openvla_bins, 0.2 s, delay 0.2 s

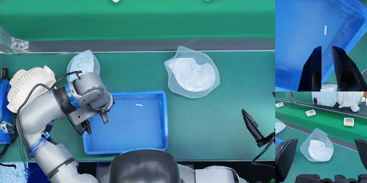R 283 31 711, -47 -77 44, 88 -45 14, 82. L -94 42 885, 1 19 98, -47 -87 17, 14. Camera 971, 0 -19 -98

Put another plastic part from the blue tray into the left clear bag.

128 128 128 128 128 128 255 128 130 136 128 128 128 47
